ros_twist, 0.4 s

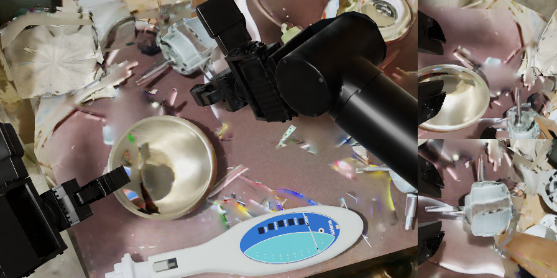R 558 -90 49, 48 14 -86, 28 -96 0, 35. L 431 128 75, 36 -43 -83, 3 -88 47, 37. Camera 162 46 941, 32 -10 -94, -30 -96 0

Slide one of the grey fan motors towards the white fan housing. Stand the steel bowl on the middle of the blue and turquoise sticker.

right_twist: {linear: {x: 0.013, y: 0.006, z: -0.027}, angular: {x: 0.01, y: 0.00, z: 0.00}}
right_gripper: {position: 0.034}
left_twist: {linear: {x: 0.012, y: -0.019, z: -0.037}, angular: {x: 0.01, y: 0.00, z: 0.00}}
left_gripper: {position: 0.032}
